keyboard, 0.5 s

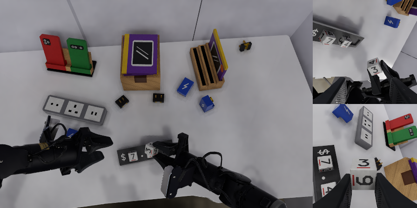R 3 653 129, -76 43 49, 12 -64 76, 26. L -130 591 121, 72 65 25, 49 -72 49, 47. Camera 799, 0 93 37, 100 0 0

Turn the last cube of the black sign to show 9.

R> d19 f31 w2 k6 e5 l21 x12 L> a103 f20 w3 i23 e7 j32
